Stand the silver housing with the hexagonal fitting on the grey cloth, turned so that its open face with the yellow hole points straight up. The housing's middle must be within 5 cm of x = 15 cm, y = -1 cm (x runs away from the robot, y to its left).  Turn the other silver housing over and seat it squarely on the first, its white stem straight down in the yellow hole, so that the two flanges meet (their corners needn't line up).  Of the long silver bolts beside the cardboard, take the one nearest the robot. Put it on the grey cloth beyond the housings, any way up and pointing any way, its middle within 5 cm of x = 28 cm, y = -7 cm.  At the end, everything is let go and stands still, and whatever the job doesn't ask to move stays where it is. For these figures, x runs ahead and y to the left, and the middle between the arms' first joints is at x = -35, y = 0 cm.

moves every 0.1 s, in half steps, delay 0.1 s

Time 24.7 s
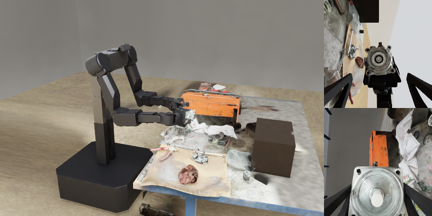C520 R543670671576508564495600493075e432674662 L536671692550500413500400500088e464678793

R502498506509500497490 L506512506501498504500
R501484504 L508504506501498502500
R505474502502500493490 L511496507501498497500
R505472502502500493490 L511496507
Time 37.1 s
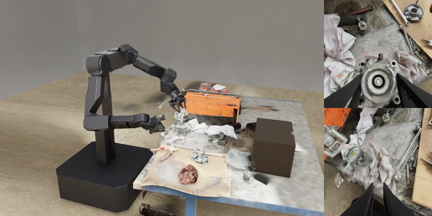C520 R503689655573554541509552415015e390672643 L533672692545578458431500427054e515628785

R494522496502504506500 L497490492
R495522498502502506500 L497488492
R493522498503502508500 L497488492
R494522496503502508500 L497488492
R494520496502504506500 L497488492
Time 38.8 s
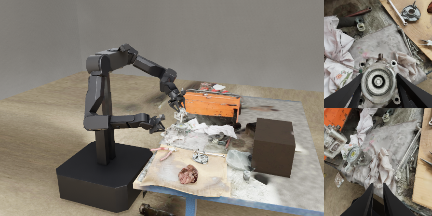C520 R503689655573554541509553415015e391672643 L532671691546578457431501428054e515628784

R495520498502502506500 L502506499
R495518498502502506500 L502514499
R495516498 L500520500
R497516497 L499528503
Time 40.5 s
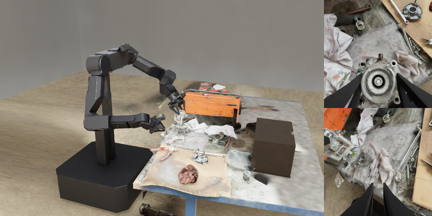C520 R503688655573554541509553415015e391672643 L532675691546577456431500428054e514630784

R495520498502502506500
R494520496502502506500
R494520496502502506500
R494520496502504506500 L498510501
R494520496502504506500 L497518499
R493520498502502506500 L496530501
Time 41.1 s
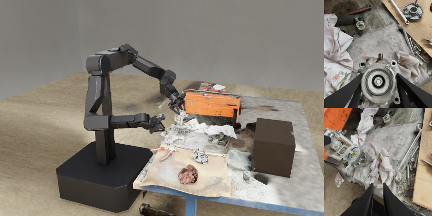C520 R503688655573554541509552415015e391672643 L533676691546577456431500428054e514631784

R493522498500502506500 L496534501
R494522496500502506500 L499534503
R494520496502502506500 L498530501
R494520496502504506500 L498526501
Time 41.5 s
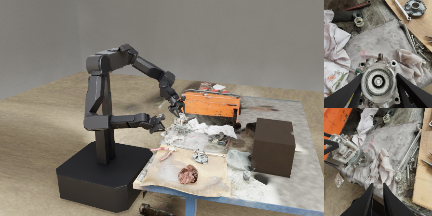C520 R503688655573554541509553415015e391672643 L533681691546577456431500428054e512634785

R494520496502504506500 L497516499
R492520496502502506500 L498516501
R493520498502502506500 L497516499
R492522496500502506500 L497520499
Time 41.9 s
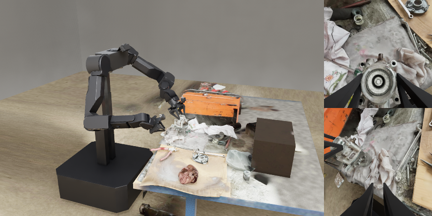C520 R503688655573554541509553415015e391672643 L533684691546577456431500427054e511635784

R492522496500502506500 L496520499
R494520496502504506500 L498516501
R494520496502504506500 L496512501
R493520498502502506500 L496510501
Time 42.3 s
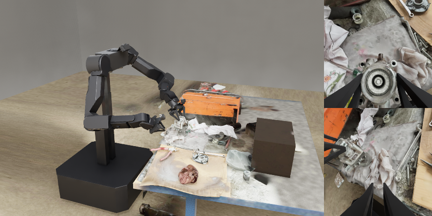C520 R503688655573554541509553415015e391672643 L533686691546577456431500428054e511637784

R493520498502502506500 L496510501
R492520496500502506500 L496510499
R492522496500502506500 L496510501
R494520496502502506500 L496510501
R494520496502504506500 L494510502
R494520496502504506500 L494510502
R493520498502502506500 L494510502
R493522498502502506500 L494510502
R492522496500502506500 L494510502
R492522496500502506500 L496510501
R494520496502504506500 L498506501
R494520496502504506500 L498504501
R493520498502502506500 L498504501
R493520498502502506500 L498506501
R492522496500502506500 L498506501
R492522496500502506500 L498504501
R494520496502502506500 L498504501
R494520496502504506500 L498504501
R494520496502504506500 L498506501
R492520496502502506500 L498504501
R493522498500502506500 L498504501
R492522496501502508500 L498504501500500500532
R493520498502502506500 L498504501500500500532
R494518496502504506500 L498506501501500502528
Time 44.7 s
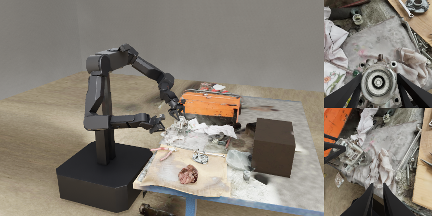C520 R503688655573554541509553415015e391672643 L533686690547576455431500428066e511637784

R494520496502504506500 L498508505501500504508
R495518498 L498510507
R493520498502502506500 L499510509
R493520498502502506500 L499510509
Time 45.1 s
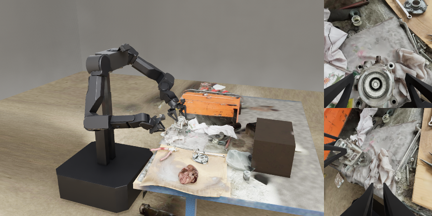C520 R503689655573554541509553415015e391672643 L532686690547576455430500428083e511637784

R496516499 L485488524
R496512499501502504500 L473466537
R498508501501500502500 L459444540
R497510499 L480462533
R497512497 L482464538
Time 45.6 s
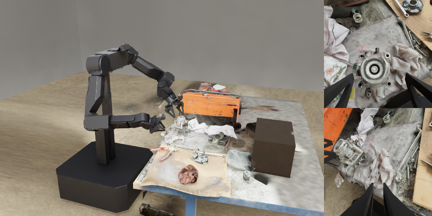C520 R504688655574554541509552415015e391672643 L527680694546577455431499428083e512635787

R495516498 L476466553
R495516498 L473458561
R495516498 L481468543
R495516498 L480476533
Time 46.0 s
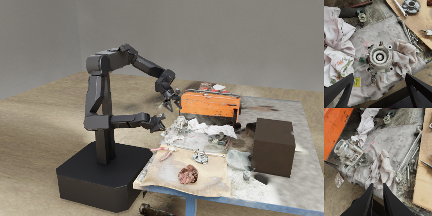C520 R504688655574553541510552415015e391672643 L524673701546576455431499428083e513631794

R495516498 L483482536
R495516498 L489482540
R495512498 L494484536
R496510499 L491488529
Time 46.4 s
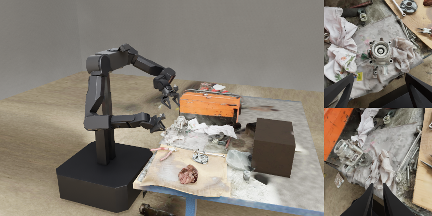C520 R504688655574554541510552415015e391672643 L521669706546576454430499428083e513629797

R496510499 L492490524
R496510499 L493492524
R496510499 L496492525
R496510499 L496492525
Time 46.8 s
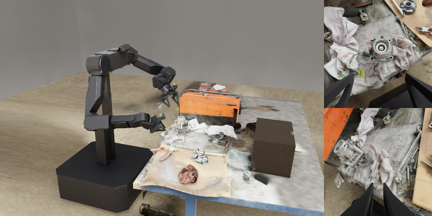C520 R504688655574554541509552415015e391672643 L519667708546576454430499428083e513628799

R497508499 L496494525
R497508499 L498496520e498500518
R497508499 L500500517
R497506499 L499504515
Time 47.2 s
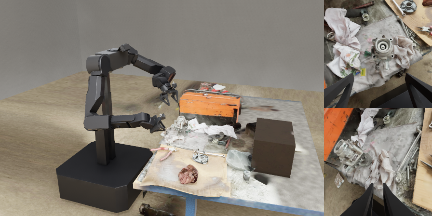C520 R504688655574554541509552415015e391672643 L519665710547576454430500428083e514627801

R497506499 L498506513
R498504501 L498506513
R498504501 L498506513
L498506513
R498504501 L498506513
L498504511
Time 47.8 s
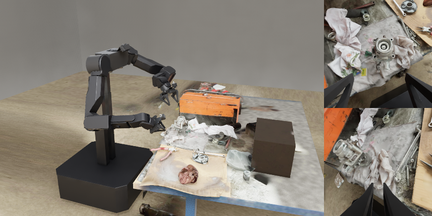C520 R504688655574554541509553415015e391672643 L519665711547576455430500428083e513627801

L498504505
hold
hold
R499506496486500509500
R500508494472502516500
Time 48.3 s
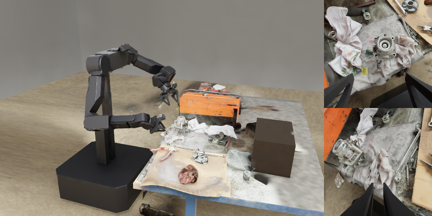C520 R503690654572556540507552415015e391672643 L519665712546576455431500428083e513627802

R505492502467498516500
R510478503466496512500
R515474495465496510500
R511480494467496514500
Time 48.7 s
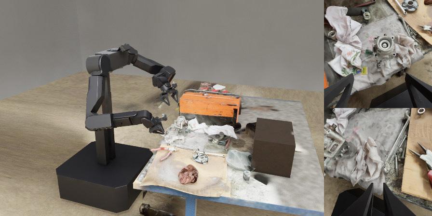C520 R502694654562574525498533406015e394671642 L519665712546577455431500428083e513627802

R509484495465498514500
R511482494465498514500
R512486498467496514500
R515488495467496514500e547476471
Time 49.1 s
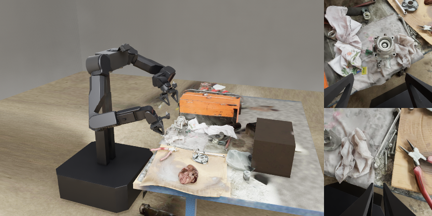C520 R502695651550587506495509401015e401670639 L519665712546577455431500428083e513627802

R520508497476498511500e545478476
R524522489479496507500
R518530485486500507500
R518526491493500505500
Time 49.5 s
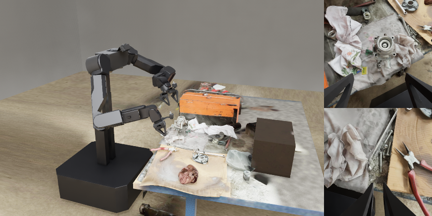C520 R504698651543590492496493400015e408667636 L519665712546577455431500428083e513627802

R520516497
R522512501
R517510500e516490490
R517506500e517488488
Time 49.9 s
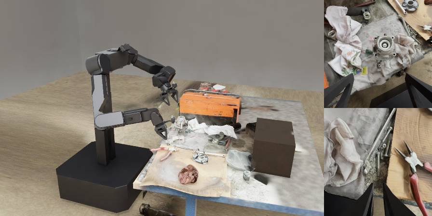C520 R506703650541591491496492400015e410667637 L519665712546577455431500428083e513627802

R516502497
R512504485
R511506488
R508500493
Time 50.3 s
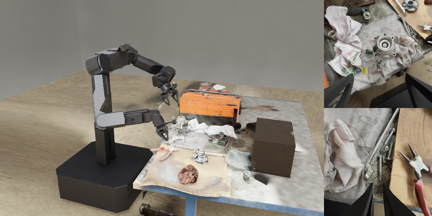C520 R508705650542590491496492400015e412666636 L519665712546577455431500428083e513627802

R509494495
R509490497
R509490497
R509490497
R509490497
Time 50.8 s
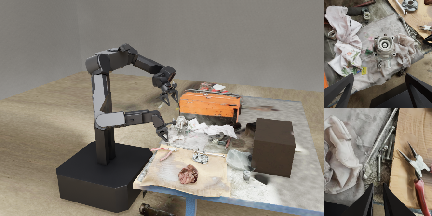C520 R508706650541591490496491400015e412666636 L519665712546577455431500428083e513627802

R506492498
hold
hold
hold
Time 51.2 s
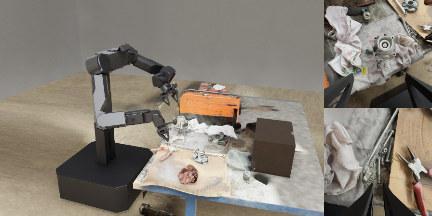C520 R509705650542590490496491400015e412666636 L519665712546577455431500428083e513627802

R506516498
R511532496
R505530496
R509526501
R515522507
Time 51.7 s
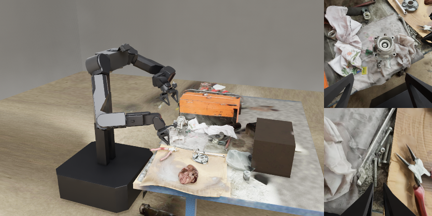C520 R510710648542590489496490401015e413666636 L519665712546577455431500428083e513627802

R515526507
R511516507
R508514506
R511512507
